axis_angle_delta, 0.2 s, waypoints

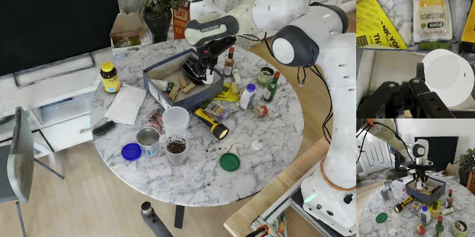R 645 -34 187, -24 -2 -97, -15 99 2, 47. Camera -15 657 1091, 48 -38 -79, -62 -79 0

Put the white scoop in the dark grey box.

position: 2.3 0.3 -0.9; rotation: -0.40 0.30 0.87 4.0; gripper: 0.7
